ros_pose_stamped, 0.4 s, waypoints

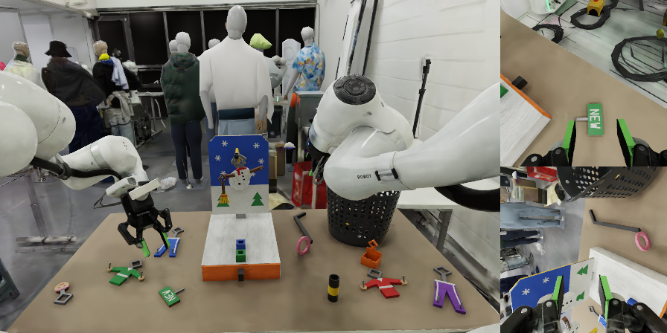R 480 -172 331, 77 3 -64, -63 -11 -77, 45. L 381 249 137, -54 -47 -70, -66 75 1, 48. Camera -309 -14 611, 94 1 -34, 1 -100 -2
right_pose: {position: {x: 0.4803, y: -0.1716, z: 0.3311}, orientation: {x: -0.679, y: 0.598, z: -0.309, w: 0.292}}
right_gripper: {position: 0.0454}
left_pose: {position: {x: 0.3805, y: 0.2490, z: 0.1373}, orientation: {x: 0.324, y: -0.862, z: 0.133, w: 0.366}}
left_gripper: {position: 0.0477}

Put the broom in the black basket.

right_pose: {position: {x: 0.4274, y: -0.1095, z: 0.3220}, orientation: {x: -0.722, y: 0.415, z: -0.486, w: 0.265}}
right_gripper: {position: 0.0452}
left_pose: {position: {x: 0.3806, y: 0.2492, z: 0.1374}, orientation: {x: 0.325, y: -0.862, z: 0.131, w: 0.367}}
left_gripper: {position: 0.0473}
